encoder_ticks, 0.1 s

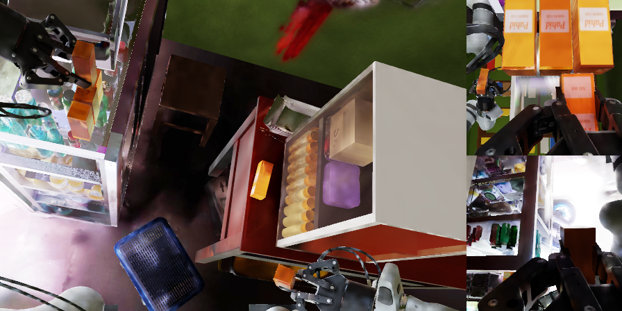R joints -19 -88 2 -148 55 74 -65, 142 -109 1009, 29 72 -64, -94 35 -4, 24. L joints -103 -64 59 -74 6 76 59, 479 309 1116, -12 -86 -49, 99 -13 -1, 30. Camera 129 216 1751, 33 -26 -91, 1 -96 27
1837,1042,2069,363,2671,2894,1305,24,878,1319,2722,1202,2117,2914,2718,30

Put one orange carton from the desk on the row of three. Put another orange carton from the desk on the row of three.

1837,1042,2069,363,2671,2894,1305,0,890,1313,2719,1183,2118,2924,2720,0
